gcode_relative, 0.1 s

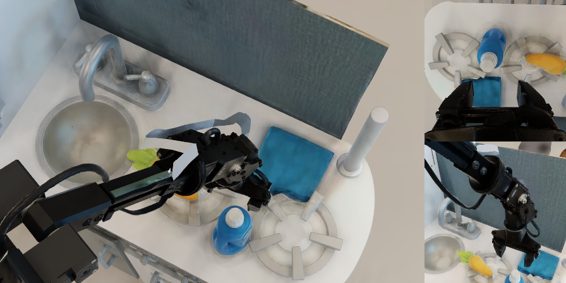R 263 -122 162, 8 -6 -100, 3 100 -6, 53. Camera 38 -194 973, 32 14 -94, 41 -91 0

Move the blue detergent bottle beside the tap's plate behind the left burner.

G91 G1 X-2.8 Y-2.1 Z-0.9 A0.3 B0.3 C-0.5 S53.2
